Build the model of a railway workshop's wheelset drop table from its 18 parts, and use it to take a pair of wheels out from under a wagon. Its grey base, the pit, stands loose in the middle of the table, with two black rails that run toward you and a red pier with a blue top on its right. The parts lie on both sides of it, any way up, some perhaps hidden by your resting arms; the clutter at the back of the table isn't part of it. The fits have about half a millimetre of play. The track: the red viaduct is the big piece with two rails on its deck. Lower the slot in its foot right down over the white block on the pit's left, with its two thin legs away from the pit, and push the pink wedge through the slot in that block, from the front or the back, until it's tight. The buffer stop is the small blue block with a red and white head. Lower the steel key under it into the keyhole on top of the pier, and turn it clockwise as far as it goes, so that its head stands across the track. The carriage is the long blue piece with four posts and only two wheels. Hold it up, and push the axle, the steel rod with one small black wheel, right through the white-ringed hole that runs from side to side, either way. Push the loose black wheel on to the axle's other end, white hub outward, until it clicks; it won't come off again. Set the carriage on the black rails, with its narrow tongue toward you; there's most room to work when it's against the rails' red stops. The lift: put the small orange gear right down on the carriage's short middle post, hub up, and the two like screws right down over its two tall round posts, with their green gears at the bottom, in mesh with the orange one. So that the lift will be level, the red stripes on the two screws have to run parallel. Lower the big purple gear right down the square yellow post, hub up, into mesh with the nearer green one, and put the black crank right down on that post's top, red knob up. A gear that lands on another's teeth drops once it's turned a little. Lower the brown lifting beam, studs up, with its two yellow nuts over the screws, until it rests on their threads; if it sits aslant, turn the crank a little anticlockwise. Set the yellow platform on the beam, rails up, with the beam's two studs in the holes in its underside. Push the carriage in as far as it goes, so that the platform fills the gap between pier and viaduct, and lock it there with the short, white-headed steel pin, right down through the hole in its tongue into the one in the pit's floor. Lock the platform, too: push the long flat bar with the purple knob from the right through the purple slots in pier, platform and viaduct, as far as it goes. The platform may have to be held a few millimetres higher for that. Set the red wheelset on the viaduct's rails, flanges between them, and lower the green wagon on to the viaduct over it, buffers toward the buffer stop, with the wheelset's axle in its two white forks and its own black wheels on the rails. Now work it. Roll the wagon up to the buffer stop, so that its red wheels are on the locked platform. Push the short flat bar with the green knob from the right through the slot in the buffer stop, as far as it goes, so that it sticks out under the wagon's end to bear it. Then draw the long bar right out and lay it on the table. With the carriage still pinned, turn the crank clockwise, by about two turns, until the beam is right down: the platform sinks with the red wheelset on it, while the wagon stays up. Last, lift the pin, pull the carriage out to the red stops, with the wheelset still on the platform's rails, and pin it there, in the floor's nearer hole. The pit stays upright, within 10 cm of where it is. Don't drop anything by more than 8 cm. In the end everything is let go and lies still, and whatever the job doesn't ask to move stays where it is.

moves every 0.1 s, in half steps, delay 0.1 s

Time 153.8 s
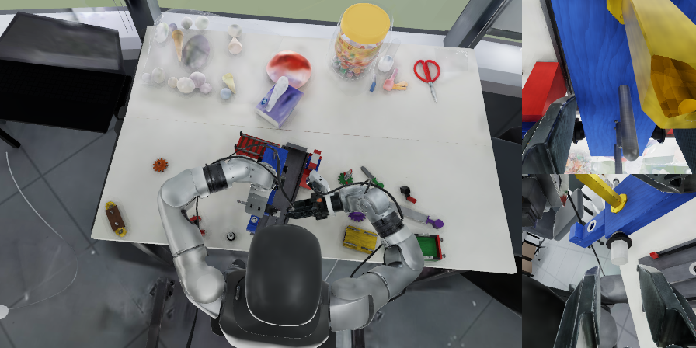C566 R521715315408537491520568571027e584694283 L506717338511595529405502531061e462669310

R504500504
R504500502
hold
hold
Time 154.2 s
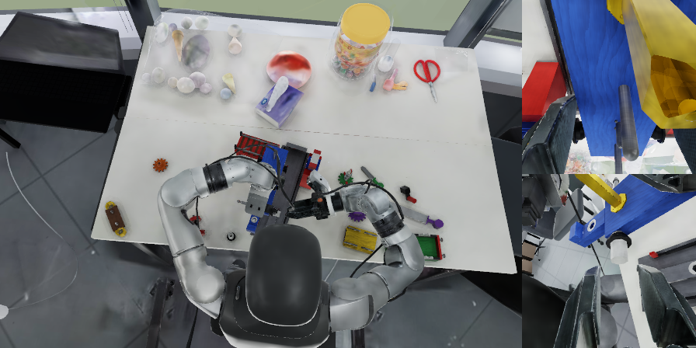C566 R521715316408537491520568571027e584694283 L506717338511595529405502531061e462669310

hold
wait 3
R508498503508502497500
R517496508515506493500
R532494515527510487500
